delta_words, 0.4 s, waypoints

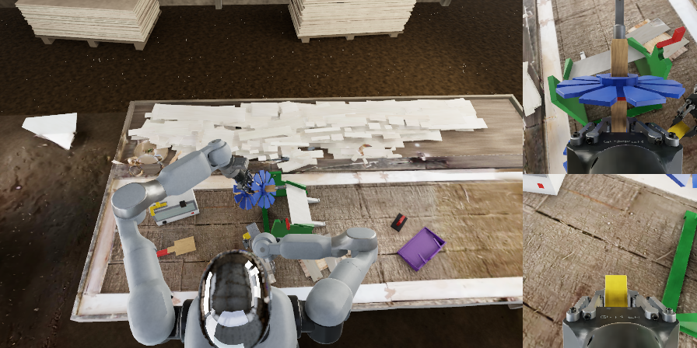R -41 1354 515, -23 87 43, 87 -1 49, 32. L -12 1150 660, 47 88 -1, -21 10 -97, 22. Camera 1412, 1 84 55, 100 -2 0

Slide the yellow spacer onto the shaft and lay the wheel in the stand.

R right 2 up 18 near 9 tipnear 3 cw 1 tipleft 2 close 32 L right 0 tipaway 0 close 22
